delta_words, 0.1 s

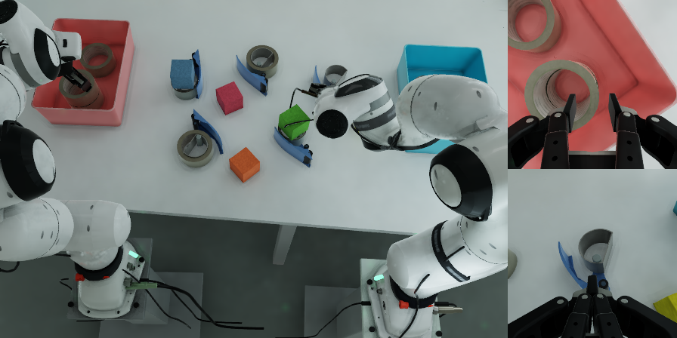R 237 1102 737, 15 67 73, 94 12 -31, 0. L -467 1063 722, 14 98 15, 77 -1 -64, 40. Camera 1195, 1 92 40, 100 -1 0

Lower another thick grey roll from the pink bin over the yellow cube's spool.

R tipaway 0 close 1 L left 1 down 4 near 7 tipaway 1 cw 1 close 1
